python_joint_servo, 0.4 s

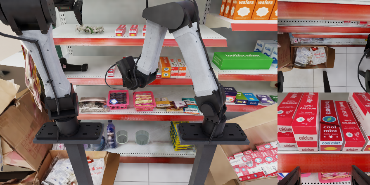R joints 53 120 43 44 49 23, 358 29 28, 94 -2 -35, 0 -100 4, 62. L joints 14 78 99 -85 7 11, 275 277 305, 44 -2 -90, 2 -100 3, 98. Camera -411 -5 414, 85 2 -52, 2 -100 -1
right.servo_j([0.919, 2.097, 0.758, 0.775, 0.850, 0.397])
right.gripper.move(0.062)
left.servo_j([0.237, 1.365, 1.720, -1.482, 0.121, 0.183])
left.gripper.move(0.098)

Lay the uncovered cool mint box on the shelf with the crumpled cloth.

right.servo_j([0.912, 2.075, 0.708, 0.810, 0.843, 0.418])
right.gripper.move(0.063)
